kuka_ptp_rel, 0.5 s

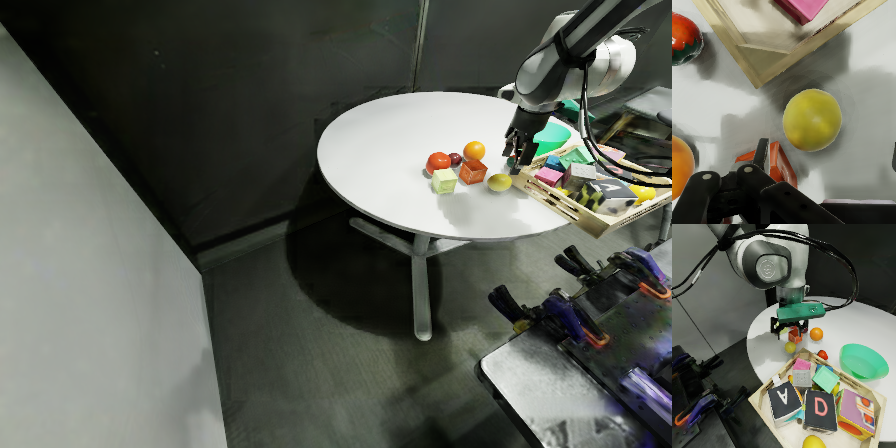R joints -10 26 -5 -125 5 151 -72, 535 -155 92, 0 0 -100, -80 60 0, 88. Camera 153 539 556, 65 -25 -72, -43 -90 -7

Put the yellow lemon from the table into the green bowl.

PTP_REL {A1 -0.91, A2 5.24, A3 0.99, A4 1.65, A5 0.28, A6 3.59, A7 -0.25}
